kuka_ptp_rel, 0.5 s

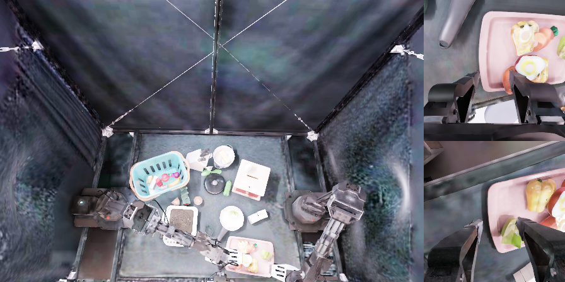R joints 65 0 35 -20 51 -1, -262 -285 62, 2 27 -96, 21 94 26, 40. L joints -22 39 -27 5 63 70, -207 -80 72, -3 -27 -96, -9 -96 27, 41. Camera -217 32 1245, 44 -2 -90, 1 -100 3

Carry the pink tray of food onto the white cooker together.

R: PTP_REL {A1 0.13, A2 2.85, A3 1.59, A4 -1.86, A5 -3.91, A6 2.52}
L: PTP_REL {A1 0.02, A2 1.57, A3 2.27, A4 0.36, A5 -3.88, A6 -0.45}
L: GRIP(39.8)
